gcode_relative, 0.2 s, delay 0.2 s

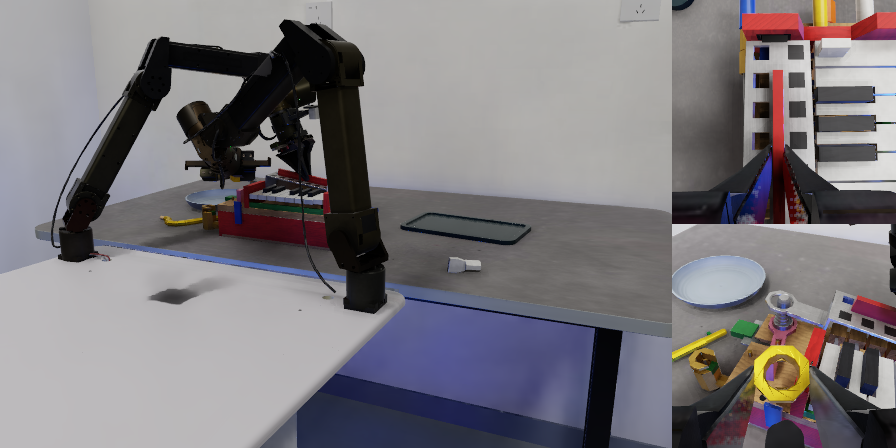R 236 81 147, 86 29 -43, 33 -95 1, 34. L 348 -23 134, 0 -40 -92, -100 1 0, 7. Camera -817 -631 371, 88 40 -26, 41 -91 -1

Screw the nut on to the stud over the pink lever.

T1 G91 G1 X0.0 Y0.0 Z0.0 A0.0 B0.0 C0.0 S0.0
T2 G91 G1 X0.0 Y-0.1 Z-0.6 A-0.4 B-0.1 C0.0 S0.0
